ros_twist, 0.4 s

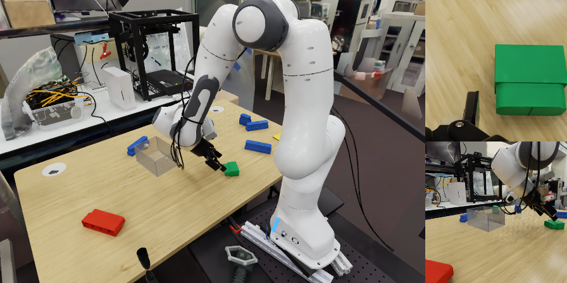R 344 35 56, -28 -65 -71, -92 40 0, 88. Camera -309 514 693, 70 -46 -55, -55 -84 0

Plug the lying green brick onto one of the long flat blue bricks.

twist: {linear: {x: -0.016, y: -0.049, z: -0.061}, angular: {x: -0.01, y: 0.00, z: 0.00}}
gripper: {position: 0.088}
